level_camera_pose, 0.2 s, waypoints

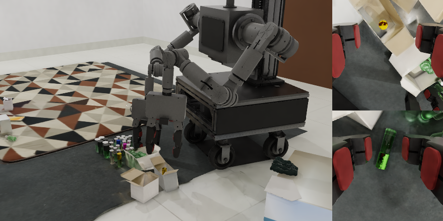R -113 917 1866, -7 98 -16, -91 1 41, 65. L -12 782 1576, -6 100 2, -97 -6 22, 106. Camera 947, 0 34 94, 100 0 0
R472729716493598484409501541065 L497695644494600502403494522106

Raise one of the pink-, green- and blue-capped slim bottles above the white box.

R472731716493598483409501541051 L497696644494600502403494522106
